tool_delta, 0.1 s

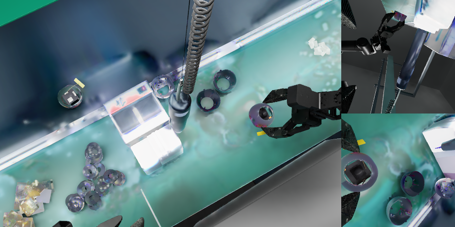R 263 881 204, -55 83 8, 13 -1 99, 70. L -70 739 -54, 71 -23 67, -40 -91 12, 94. Camera 948, 0 97 23, 100 0 0

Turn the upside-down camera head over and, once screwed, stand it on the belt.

R520475492497513502477 L494493517499500500501
